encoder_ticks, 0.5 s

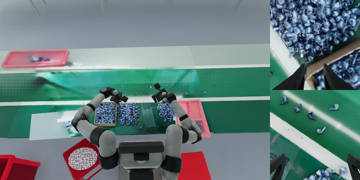R joints -13 39 -17 -115 29 61 -14, 527 -169 132, 52 33 -79, 54 -84 1, 88. L joints -48 43 -54 -85 -14 -4 -78, 471 157 125, -16 -18 -97, -86 51 5, 25. Camera -118 13 1260, 53 0 -85, -3 -100 -2
1895,2497,1852,742,2381,2741,1892,88,1503,2536,1439,1084,1888,1997,1158,25

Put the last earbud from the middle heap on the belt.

1895,2497,1852,742,2381,2741,1892,89,1483,2575,1383,1017,1791,1822,1151,24
